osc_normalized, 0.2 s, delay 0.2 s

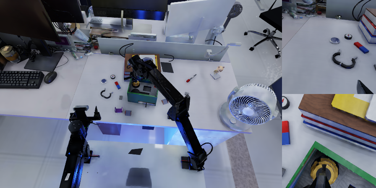R 461 55 149, 46 20 -87, 40 -92 -1, 6. L 243 315 117, 97 6 -23, 8 -100 4, 88. Camera -137 9 932, 52 1 -85, 5 -100 2

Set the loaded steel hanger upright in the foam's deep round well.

[0.002, 0.002, -0.001, 0.005, -0.004, -0.003, 1.00, 0.000, 0.000, 0.000, 0.000, 0.000, 0.000, -1.00]
